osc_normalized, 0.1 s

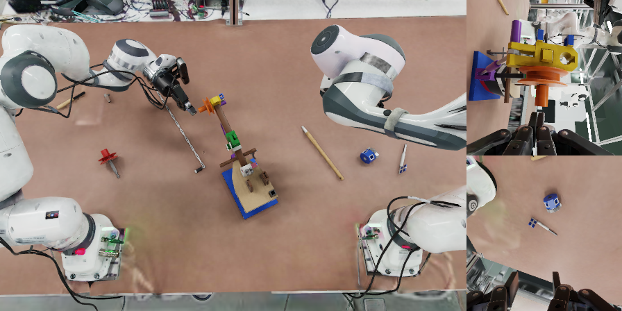R 307 -410 327, -9 -68 -73, 94 19 -29, 42. L 386 160 203, -75 -66 -2, 1 -4 100, 1. Camera -85 18 1042, 34 0 -94, -1 -100 -1

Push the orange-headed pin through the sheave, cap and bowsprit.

[-0.006, -0.082, -0.001, 0.021, -0.034, -0.101, 0.02, 0.002, -0.002, 0.002, 0.000, 0.000, 0.000, 1.00]
